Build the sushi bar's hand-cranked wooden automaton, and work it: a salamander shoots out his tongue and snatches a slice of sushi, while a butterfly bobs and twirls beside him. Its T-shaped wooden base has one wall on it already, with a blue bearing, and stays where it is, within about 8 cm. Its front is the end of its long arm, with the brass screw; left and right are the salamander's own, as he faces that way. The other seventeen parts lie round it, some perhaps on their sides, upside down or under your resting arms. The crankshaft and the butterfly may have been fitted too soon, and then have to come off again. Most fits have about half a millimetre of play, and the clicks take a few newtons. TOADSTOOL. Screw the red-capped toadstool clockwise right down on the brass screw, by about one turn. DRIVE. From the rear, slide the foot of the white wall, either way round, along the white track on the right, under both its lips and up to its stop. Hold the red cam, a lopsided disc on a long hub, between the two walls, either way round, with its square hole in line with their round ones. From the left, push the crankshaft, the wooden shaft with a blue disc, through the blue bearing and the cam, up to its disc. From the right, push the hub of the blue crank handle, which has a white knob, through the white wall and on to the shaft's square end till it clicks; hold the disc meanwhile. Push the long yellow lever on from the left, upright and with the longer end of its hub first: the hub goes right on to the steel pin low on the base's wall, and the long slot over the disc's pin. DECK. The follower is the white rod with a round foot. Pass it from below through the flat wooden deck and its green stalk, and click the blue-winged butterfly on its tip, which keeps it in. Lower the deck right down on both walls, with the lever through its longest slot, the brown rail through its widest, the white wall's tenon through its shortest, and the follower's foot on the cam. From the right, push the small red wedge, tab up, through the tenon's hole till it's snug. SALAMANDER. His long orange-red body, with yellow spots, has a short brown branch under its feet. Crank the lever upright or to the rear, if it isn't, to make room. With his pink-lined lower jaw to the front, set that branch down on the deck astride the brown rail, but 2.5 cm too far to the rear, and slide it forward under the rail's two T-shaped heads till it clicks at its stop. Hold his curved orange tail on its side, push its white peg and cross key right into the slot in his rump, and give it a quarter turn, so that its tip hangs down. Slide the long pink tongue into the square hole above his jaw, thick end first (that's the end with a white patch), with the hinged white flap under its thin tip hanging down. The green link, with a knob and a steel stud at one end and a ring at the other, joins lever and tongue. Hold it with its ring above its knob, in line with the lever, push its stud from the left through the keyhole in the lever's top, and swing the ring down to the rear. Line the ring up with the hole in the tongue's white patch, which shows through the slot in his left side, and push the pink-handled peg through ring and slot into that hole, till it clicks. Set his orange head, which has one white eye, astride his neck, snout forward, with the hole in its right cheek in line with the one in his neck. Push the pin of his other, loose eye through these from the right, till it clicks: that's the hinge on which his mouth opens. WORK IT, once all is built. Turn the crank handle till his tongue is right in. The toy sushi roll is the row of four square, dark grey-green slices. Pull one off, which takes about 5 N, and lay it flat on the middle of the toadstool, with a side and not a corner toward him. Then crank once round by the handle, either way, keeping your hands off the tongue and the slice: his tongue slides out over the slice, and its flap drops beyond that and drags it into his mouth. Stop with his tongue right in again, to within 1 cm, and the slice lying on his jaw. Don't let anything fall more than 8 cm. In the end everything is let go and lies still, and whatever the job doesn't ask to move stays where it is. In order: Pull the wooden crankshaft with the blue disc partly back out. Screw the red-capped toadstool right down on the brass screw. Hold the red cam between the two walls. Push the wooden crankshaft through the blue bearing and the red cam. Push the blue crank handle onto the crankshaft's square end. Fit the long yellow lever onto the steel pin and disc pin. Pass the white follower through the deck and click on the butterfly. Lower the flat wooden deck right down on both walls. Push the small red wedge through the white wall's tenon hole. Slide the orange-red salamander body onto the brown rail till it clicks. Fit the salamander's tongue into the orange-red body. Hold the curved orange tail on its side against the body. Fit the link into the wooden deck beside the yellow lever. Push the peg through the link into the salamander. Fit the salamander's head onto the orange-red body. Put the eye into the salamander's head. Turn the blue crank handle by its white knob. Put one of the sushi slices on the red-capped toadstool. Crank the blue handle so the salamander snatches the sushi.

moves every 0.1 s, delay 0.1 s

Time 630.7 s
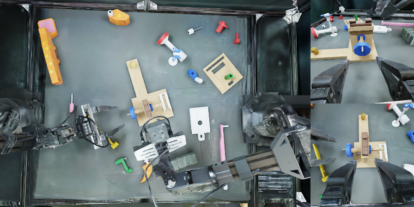C585 R509674243477571567594499533048 L484692248592525531532501405057

R501484539493500486515
R502496547491500485500
R502502536493501489500
R503506533492500490500
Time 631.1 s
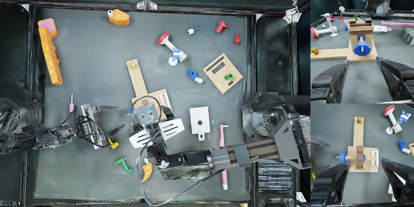C585 R509670257489579560592486536063 L484692248592525531532501405057

R503510534490497489500
R503511532491498490500
R504513537491499491500
R504516538490497491500
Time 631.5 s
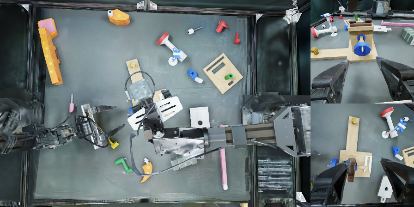C585 R510671266496586551588479543063 L484692248592525531532501405057

R504517535490497491500
R505517538489497493500
R506518539488496494500
R506518540488496495500
